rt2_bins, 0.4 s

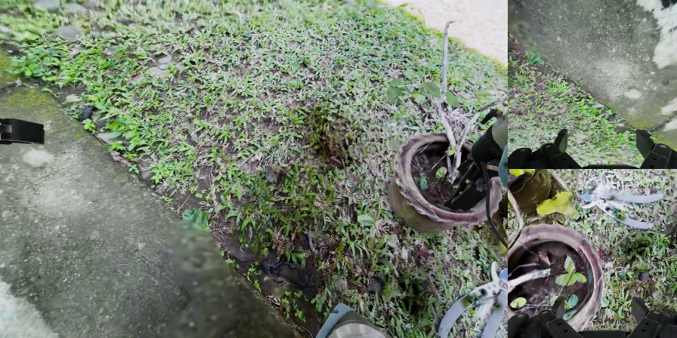R 362 -412 259, -2 2 -100, -84 54 3, 88. L 375 361 419, 47 0 -88, 1 100 1, 87. Camera 66 1 884, 48 -2 -88, -1 -100 2

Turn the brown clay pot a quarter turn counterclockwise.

0 128 128 127 128 128 128 0 128 128 128 128 128 128 1
